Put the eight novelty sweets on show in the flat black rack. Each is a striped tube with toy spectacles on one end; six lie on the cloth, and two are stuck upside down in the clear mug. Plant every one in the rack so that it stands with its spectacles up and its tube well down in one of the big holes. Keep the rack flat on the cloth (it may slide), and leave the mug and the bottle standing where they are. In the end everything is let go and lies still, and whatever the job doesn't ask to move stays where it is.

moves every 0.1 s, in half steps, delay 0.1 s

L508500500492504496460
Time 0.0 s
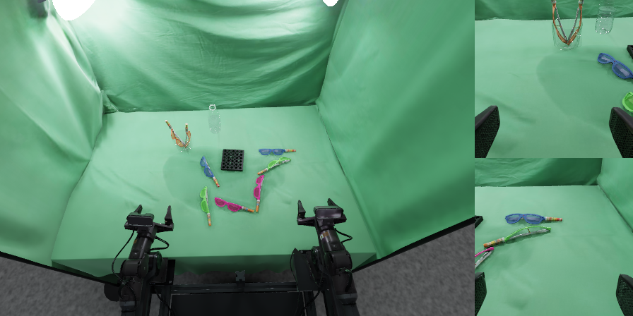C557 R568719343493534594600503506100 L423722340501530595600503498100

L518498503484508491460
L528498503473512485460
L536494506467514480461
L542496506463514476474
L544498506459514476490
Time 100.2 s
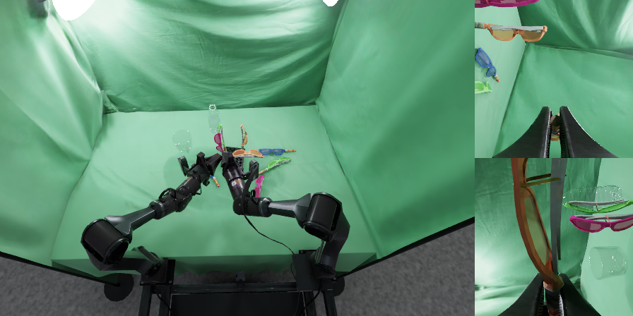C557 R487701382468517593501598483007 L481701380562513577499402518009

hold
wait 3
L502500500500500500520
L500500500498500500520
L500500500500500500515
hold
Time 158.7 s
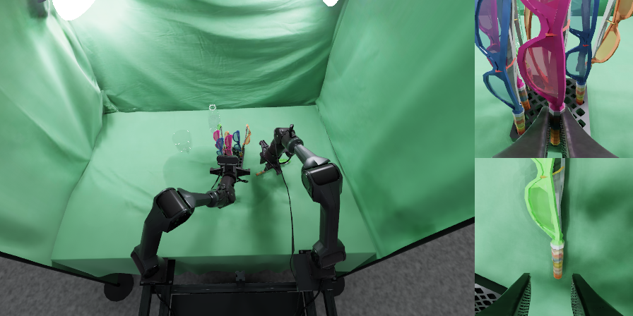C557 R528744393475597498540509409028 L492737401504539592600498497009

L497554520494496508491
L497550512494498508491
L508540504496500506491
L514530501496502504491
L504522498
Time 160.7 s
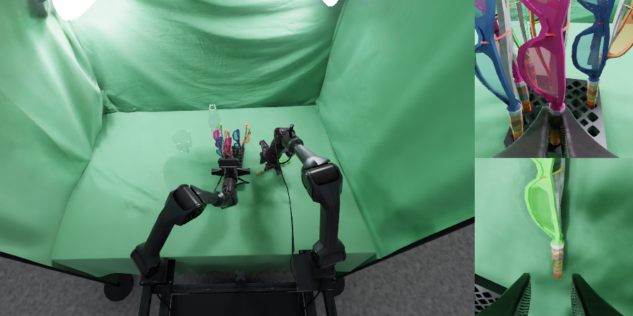C557 R528744393475597498540509409028 L491744405500527596600499501009

L500516492492502504491
L500516494486502505491
L500516494486502505491
L498512494490500504491
L498512494494500502491
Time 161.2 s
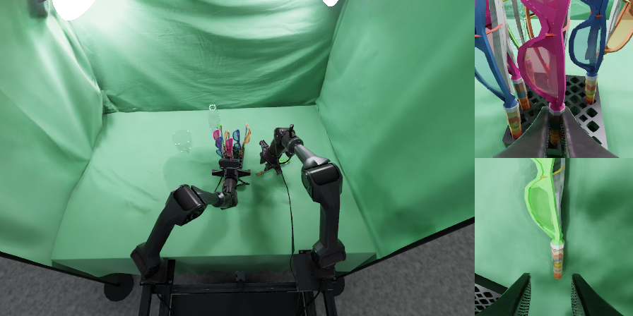C557 R528744393475597498540509409028 L491745404500531595600501499009

L500510494
L500510494
L498510496
L498508498
L498504498
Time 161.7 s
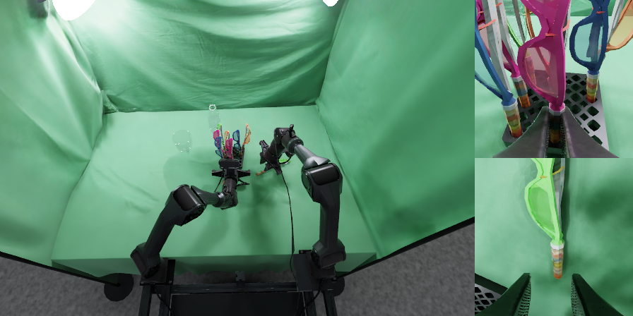C557 R528744393475597498540509409028 L491746404500532595600500500009

L498504498
hold
hold
hold
hold
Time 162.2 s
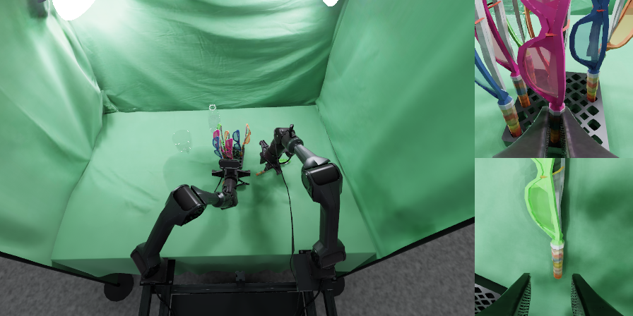C557 R528744393475597498540509409028 L491746404500532595600501500009

hold
hold
hold
L500500500500500500519
L500500500500500500519
L500500500500500500515
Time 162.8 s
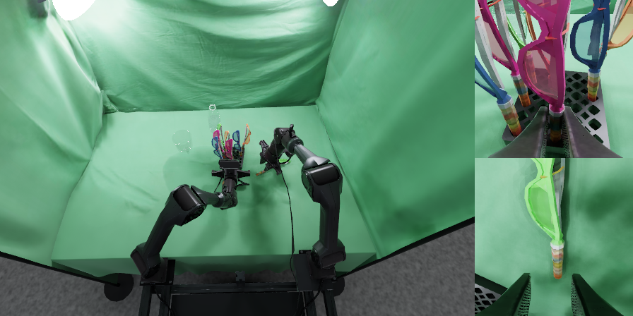C557 R528744393475597498540509409028 L491746404500532595600501500025

hold
hold
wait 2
L501496484498502502500
L501492468496506504500
L500488446496510506500
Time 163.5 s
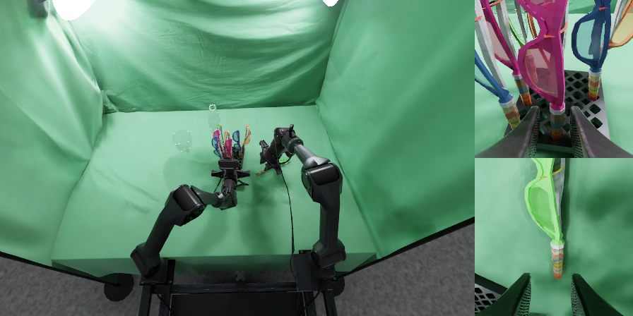C557 R528744393475597498540509409028 L490746402500533594600502499028

L505484428496514508500
L501476432494524504500
L497468442494530500500
R500520500498500500500 L486460459492536496500
R500538500494502498500 L475456475490538494500
